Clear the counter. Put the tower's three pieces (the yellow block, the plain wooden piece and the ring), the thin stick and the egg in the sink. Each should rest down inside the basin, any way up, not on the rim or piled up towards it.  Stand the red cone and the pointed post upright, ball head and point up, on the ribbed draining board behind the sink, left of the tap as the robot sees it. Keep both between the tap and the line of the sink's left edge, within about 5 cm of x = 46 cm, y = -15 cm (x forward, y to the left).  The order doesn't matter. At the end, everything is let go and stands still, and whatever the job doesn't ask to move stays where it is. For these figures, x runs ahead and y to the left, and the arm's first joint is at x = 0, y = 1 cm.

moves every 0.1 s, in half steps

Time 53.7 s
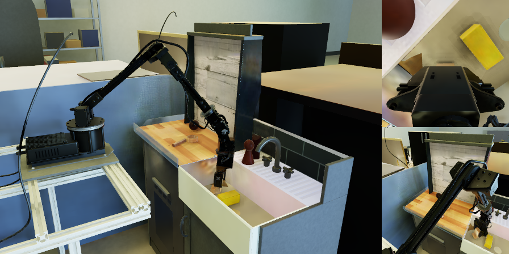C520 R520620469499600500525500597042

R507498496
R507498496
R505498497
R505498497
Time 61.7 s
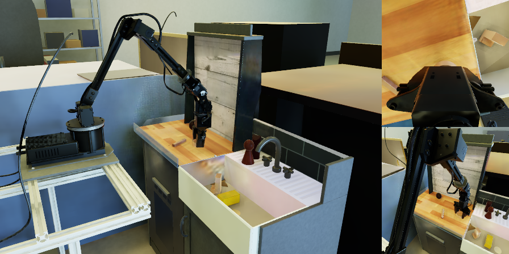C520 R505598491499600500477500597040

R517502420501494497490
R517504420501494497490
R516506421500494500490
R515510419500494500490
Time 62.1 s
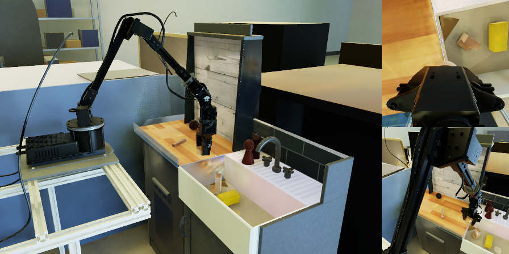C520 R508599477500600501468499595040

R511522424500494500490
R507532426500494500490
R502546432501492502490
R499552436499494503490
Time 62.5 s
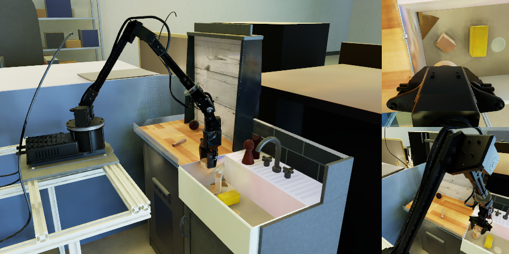C520 R511604465502600501459500591040

R497558443499494503490
R499562451499492503490
R496540467
R498536475501498502490
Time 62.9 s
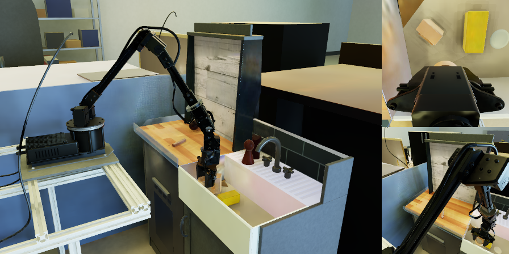C520 R509615458498600501453499589040

R505536478501494497490
R500536478
R500532481500500500490
R503528486
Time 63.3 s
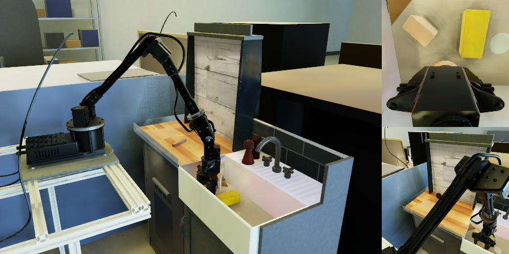C520 R509621456499600501450499587040

R502524489
R502514492
R502512492
R505514492
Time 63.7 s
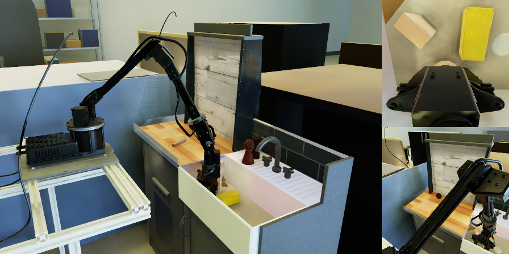C520 R509624455499600501450499587040

R503516493
R501516494
R502514492
R503508493500502500515
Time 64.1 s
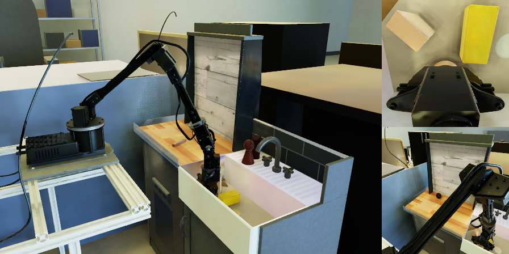C520 R509627455499600501450499587041

R501504494500502500515
R506500494502502499513
R505500492
R504500495
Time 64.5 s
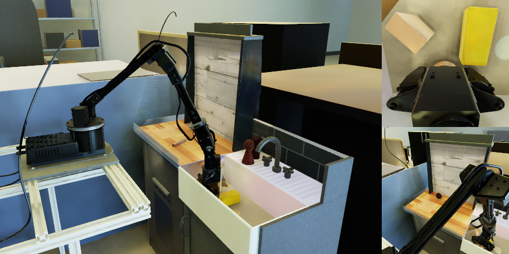C520 R509627455499600501450499586055

R503500493
R502500496
hold
hold
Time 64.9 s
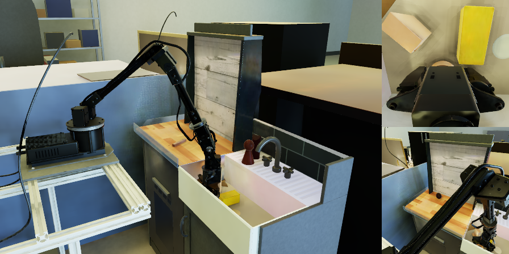C520 R510627455500600501451499587055

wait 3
R498478501
R498458504
R501426516501490497500
R502404529501482494500
R505402549503478493500
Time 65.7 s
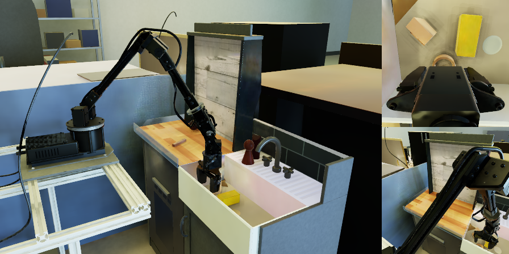C520 R511613456501600502446499584055

R510406563503476493500
R503428572501478494500
R500446571501480494500
R492462572503480498500
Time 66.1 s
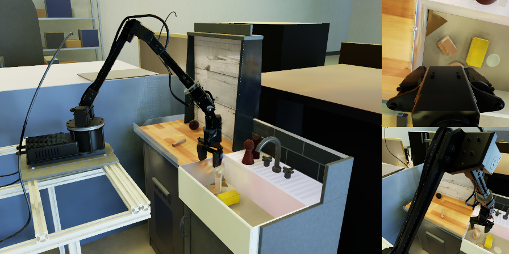C520 R512601468504600504435500576055

R491470575503482498500
R490476578501482497500
R488480581501482497500
R488480581502480496500
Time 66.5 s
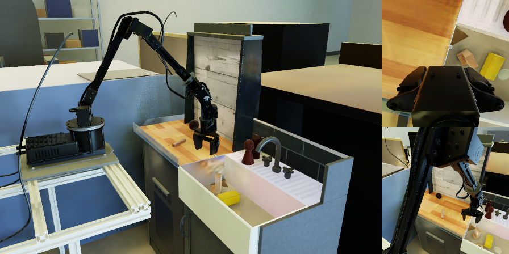C520 R510598480504600506428499569055

R488482581503480498500
R489480583503482498500
R488482581502482496500
R486484582502482496500
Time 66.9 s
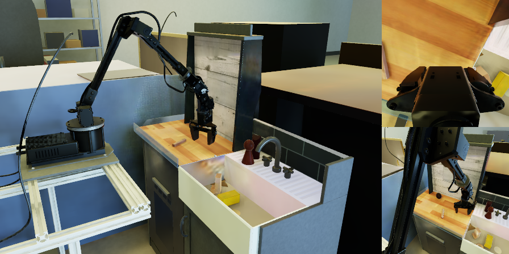C520 R508595494505600508421499561055

R488482581503482498500
R488484581503482498500
R487484580503482498500
R483488580503482498500
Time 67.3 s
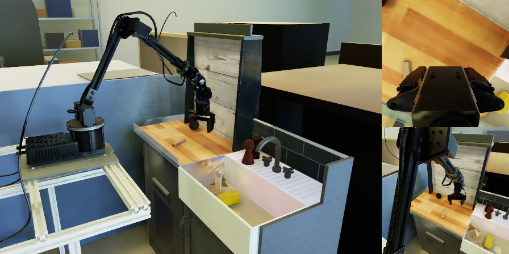C520 R508590508508599512415500552055

R483490580502482499500
R482492578503482501500
R483490580503482501500
R482492578502484499500
